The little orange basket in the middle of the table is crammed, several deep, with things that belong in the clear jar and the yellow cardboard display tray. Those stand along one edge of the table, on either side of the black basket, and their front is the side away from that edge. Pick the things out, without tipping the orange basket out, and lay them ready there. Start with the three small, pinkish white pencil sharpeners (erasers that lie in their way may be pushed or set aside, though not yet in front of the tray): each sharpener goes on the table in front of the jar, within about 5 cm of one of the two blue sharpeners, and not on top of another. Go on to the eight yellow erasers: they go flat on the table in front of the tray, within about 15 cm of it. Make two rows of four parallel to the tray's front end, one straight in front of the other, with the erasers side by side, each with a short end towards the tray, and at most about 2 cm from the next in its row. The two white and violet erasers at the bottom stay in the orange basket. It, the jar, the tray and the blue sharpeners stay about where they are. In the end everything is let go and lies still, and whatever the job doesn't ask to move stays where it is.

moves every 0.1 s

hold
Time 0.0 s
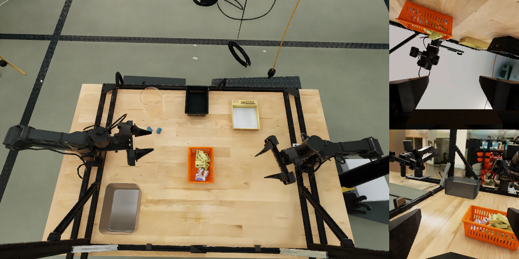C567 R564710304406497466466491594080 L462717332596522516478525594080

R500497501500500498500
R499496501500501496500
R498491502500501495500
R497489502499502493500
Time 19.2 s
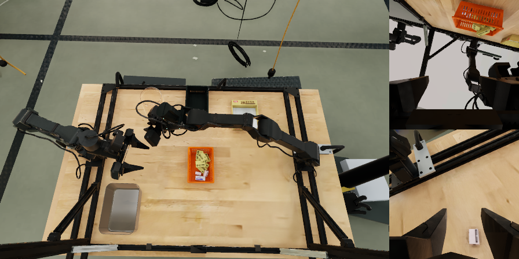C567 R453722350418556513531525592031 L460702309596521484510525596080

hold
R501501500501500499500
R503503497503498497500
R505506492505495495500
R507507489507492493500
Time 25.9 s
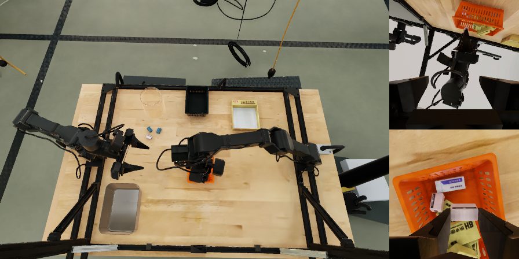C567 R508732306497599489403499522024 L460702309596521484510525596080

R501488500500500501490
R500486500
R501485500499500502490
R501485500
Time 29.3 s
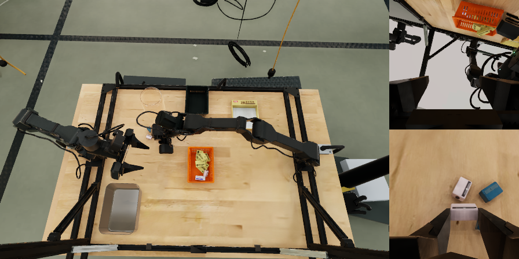C567 R460745349434575510494481598024 L460702309596521484510525596080

R499508503
R499508503501500501506
R500504502
R500502500500500500514
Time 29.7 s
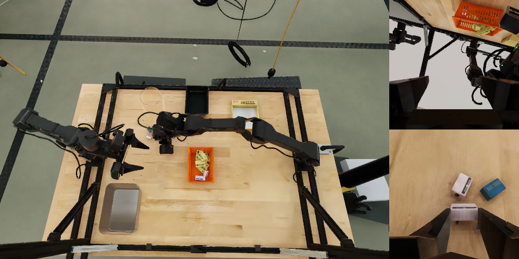C567 R459747349433574510494481598026 L460702309596521484510525596080

R500500500500500500507
R504495499
R509493499
R506488499
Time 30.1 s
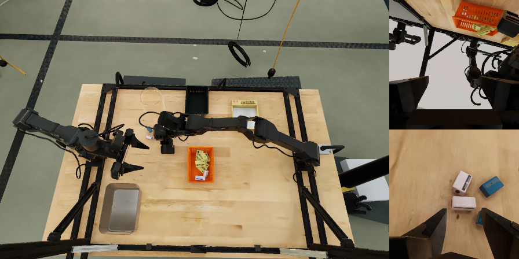C567 R461745349433574510494481598032 L460702309596521484510525596080

R502486500500500501500
R501484500
R501484500500500502500
R501485500
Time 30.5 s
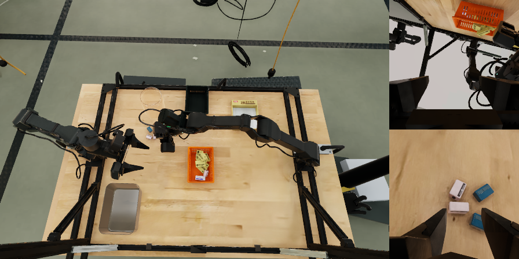C567 R461739349432573511494480598032 L460702309596521484510525596080

R501488500501500501500
R501488500501500502500
R501486501
R500486500
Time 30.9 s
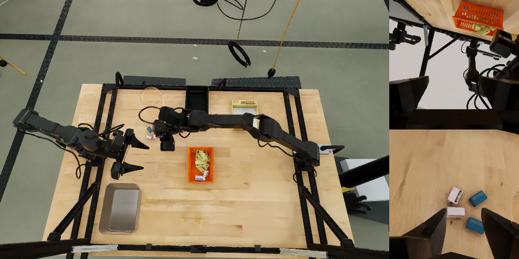C567 R461734349431571511495480598032 L460702309596521484510525596080

R500484501500500502500
R501484500
R501489500
R500487500500500501500
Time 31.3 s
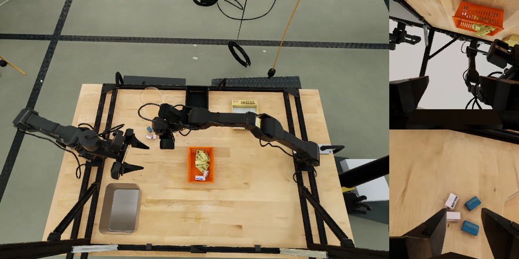C567 R461729349430570511495480598032 L460702309596521484510525596080

R500486500500500502500
R501485501
R501484501501500502500
R501484500
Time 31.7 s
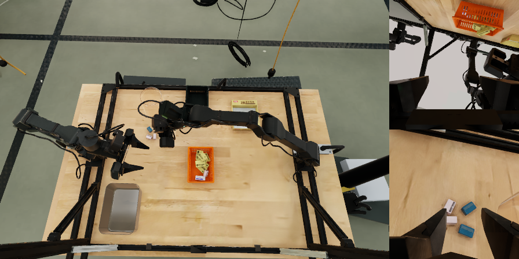C567 R461723349428568511496479598032 L460702309596521484510525596080

R500488500
R500494500
hold
hold
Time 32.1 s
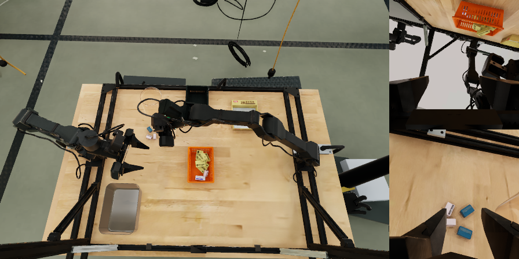C567 R461720349428568511496479598032 L460702309596521484510525596080

hold
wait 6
R501502496501499499500
R506506486504496495500
R514514474507492489500
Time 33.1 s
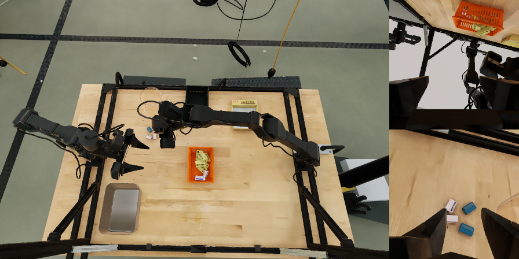C567 R463722346430571511491476597032 L460702309596521484510525596080

R523521461511487483500
R531524453514483479500
R540525449516479475500
R548522448518475473500
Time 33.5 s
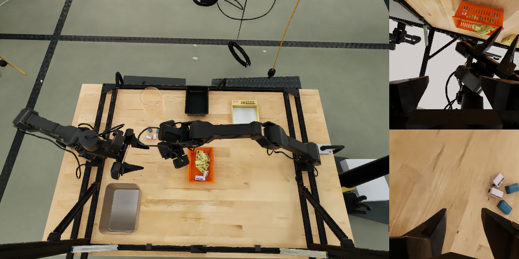C567 R476730327452587510458467584032 L460702309596521484510525596080

R554517450519472472500
R558512455519470472500
R559507460518470473500
R557502468517471475500
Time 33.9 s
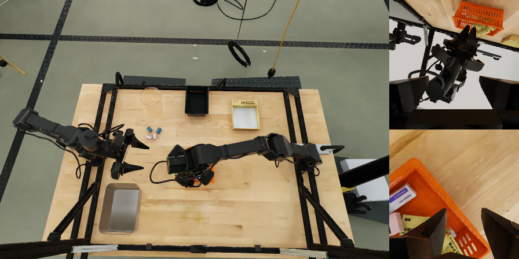C567 R499734309482597519417475550032 L460702309596521484510525596080

R552498476515473477500
R543496483512477480500
R532496489509483485500
R519496493506490492500
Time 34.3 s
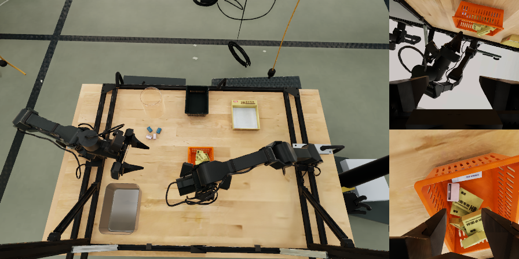C567 R514732302498596529403492522032 L460702309596521484510525596080

R508498497502496497500
hold
hold
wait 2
R499506501500499498500
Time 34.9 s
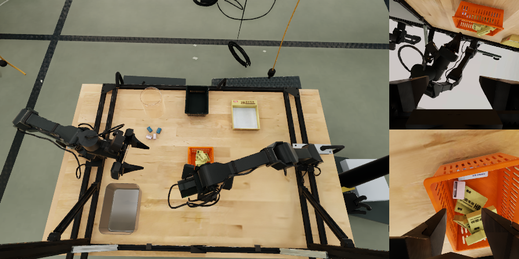C567 R516731302500595531402494519032 L460702309596521484510525596080

R499511502500499497500
R500514503500499496500
R500514503500499496500
R499515503
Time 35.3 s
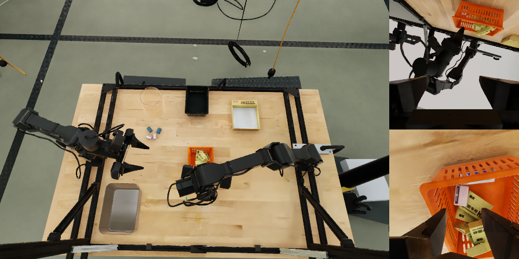C567 R516736303504595531402498517032 L460702309596521484510525596080

R499514504
R500514504
R500514504
R500514504
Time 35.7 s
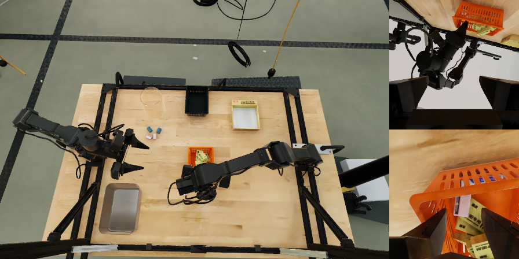C567 R516742304505595531401499517032 L460702309596521484510525596080

R500514505
R500511504
R500510503
R500506502
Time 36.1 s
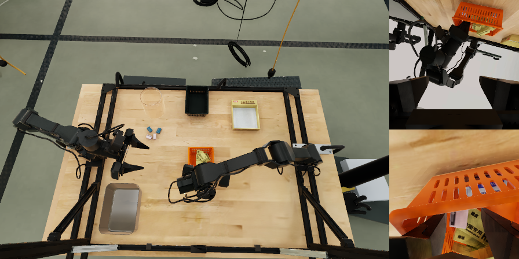C567 R516747306504595531401499517032 L460702309596521484510525596080

R500504501
R500501500500500500468
R501500500500500500468
R500500500500500500481
